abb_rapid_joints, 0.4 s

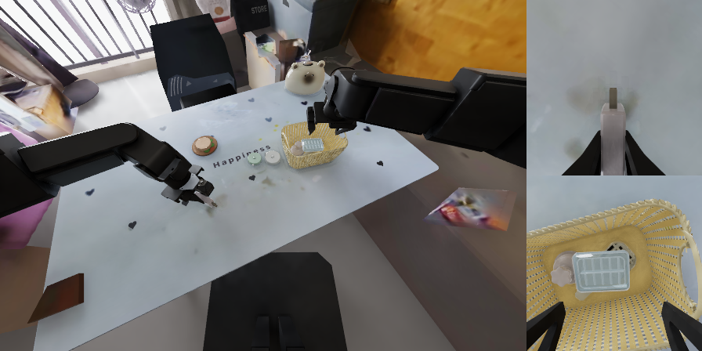R joints -68 32 84 -96 -80 -64 70, 597 -158 112, 17 0 -99, -2 -100 0, 81. L joints 54 -55 -78 103 39 -64 -41, 400 207 58, -15 -30 -94, -90 44 0, 17. Torso joints 100. Base. Camera 217 24 502, 50 2 -87, -1 -100 -2
T_ROB_R: MoveAbsJ [-67.7,31.8,84.5,-96.0,-80.2,-64.5,69.7], vmax, fine, tool0;
T_ROB_R: g_MoveTo 81.3;
T_ROB_L: MoveAbsJ [53.7,-54.5,-78.0,103.2,38.9,-64.1,-40.9], vmax, fine, tool0;
T_ROB_L: g_MoveTo 17.3;
Set_torso [100.0];
Set_base [0.0,0.0,0.0];

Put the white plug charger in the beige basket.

T_ROB_R: MoveAbsJ [-69.1,38.0,84.8,-101.1,-80.5,-60.5,70.8], vmax, fine, tool0;
T_ROB_R: g_MoveTo 82.0;
T_ROB_L: MoveAbsJ [58.8,-47.6,-81.4,102.6,51.0,-56.9,-51.6], vmax, fine, tool0;
T_ROB_L: g_MoveTo 0.0;
